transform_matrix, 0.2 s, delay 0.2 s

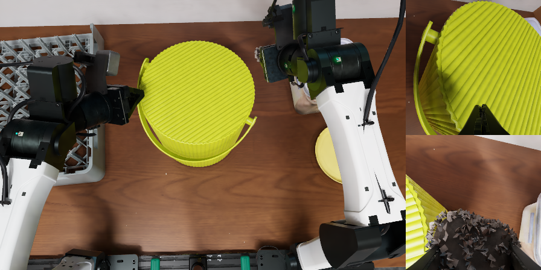R 432 -176 305, 57 17 -80, 27 -96 -1, 44. L 351 107 309, 53 -61 -58, -33 -79 53, 0. Camera 66 -15 885, 32 -1 -95, -3 -100 0
right matrix: 0.776 0.271 0.570 0.432 0.210 -0.963 0.171 -0.176 0.595 -0.013 -0.804 0.305; gripper: 0.044
left matrix: 0.782 -0.327 0.531 0.351 0.089 -0.785 -0.613 0.107 0.617 0.526 -0.585 0.309; gripper: 0.000

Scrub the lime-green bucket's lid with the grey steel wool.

right matrix: 0.708 0.375 0.598 0.415 0.280 -0.927 0.250 -0.119 0.648 -0.009 -0.761 0.329; gripper: 0.038
left matrix: 0.782 -0.326 0.531 0.351 0.089 -0.785 -0.613 0.107 0.617 0.526 -0.585 0.309
